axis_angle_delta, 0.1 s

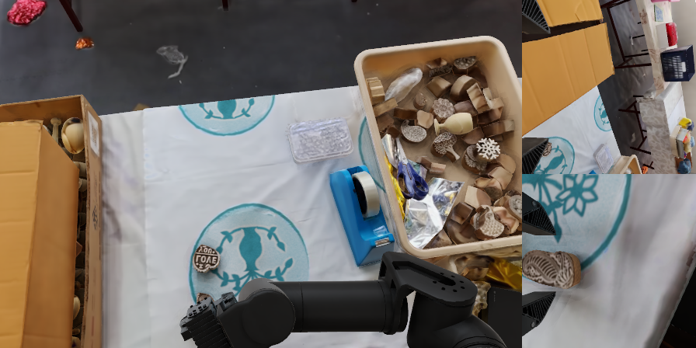R 262 116 19, 24 11 -96, -41 91 0, 67. L 269 430 451, 75 -33 -57, -40 -92 0, 108. Camera 207 10 949, 35 -3 -94, -7 -100 0

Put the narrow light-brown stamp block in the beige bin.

right position: 0.0 0.0 0.0; rotation: 0.71 0.43 -0.57 0.1; gripper: 6.2
